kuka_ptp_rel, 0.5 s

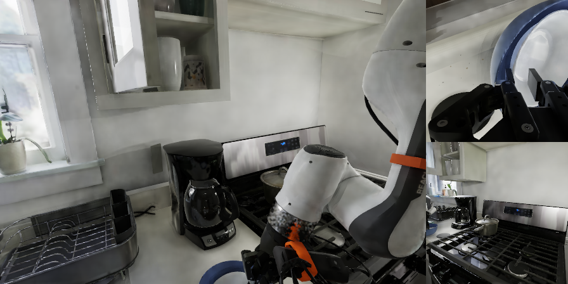R joints 49 16 -3 -147 -20 184 87, 340 406 64, 23 27 -93, 30 89 33, 23. Camera 49 671 494, 84 -49 -22, -51 -86 -5

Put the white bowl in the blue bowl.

PTP_REL {A1 -0.92, A2 -0.05, A3 0.74, A4 -0.08, A5 -0.26, A6 0.03, A7 -0.32}
GRIP(26.0)
